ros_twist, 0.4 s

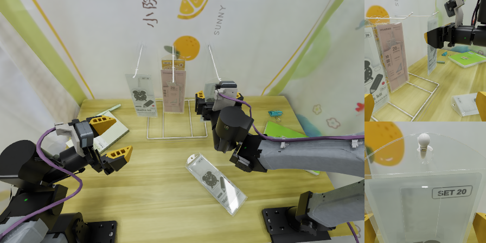R 350 -95 231, 100 -7 -3, -7 -100 4, 84. L 214 190 232, 53 -85 0, -85 -53 0, 92. Camera -13 54 620, 56 -7 -83, -7 -100 3

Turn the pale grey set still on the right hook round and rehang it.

right_twist: {linear: {x: 0.033, y: -0.001, z: -0.007}, angular: {x: -0.01, y: 0.01, z: -0.08}}
right_gripper: {position: 0.066}
left_twist: {linear: {x: 0.000, y: 0.000, z: 0.000}, angular: {x: 0.00, y: 0.00, z: 0.00}}
left_gripper: {position: 0.093}
